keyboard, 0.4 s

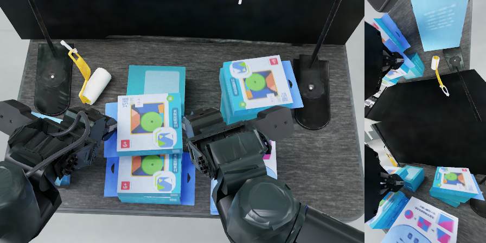R 14 767 355, -28 76 58, 25 64 -73, 0. L -137 768 354, 32 77 56, 31 -64 70, 0. Camera 907, 0 91 42, 100 0 0

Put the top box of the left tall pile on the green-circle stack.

R> a1 f7 s45 e3 L> a1 f7 s41 e2
